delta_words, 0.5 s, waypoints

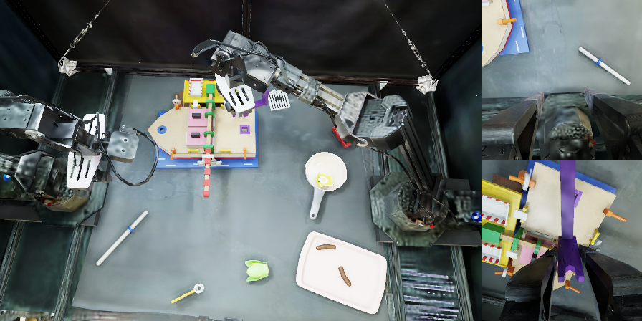R -19 700 408, 3 100 2, 38 1 -93, 22. L -282 663 234, 17 99 -1, -6 0 -100, 44. Camera 899, 0 94 35, 100 0 0

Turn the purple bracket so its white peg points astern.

R left 4 down 32 tipaway 1 cw 16 tipright 1 close 12 L right 0 tipaway 0 open 1
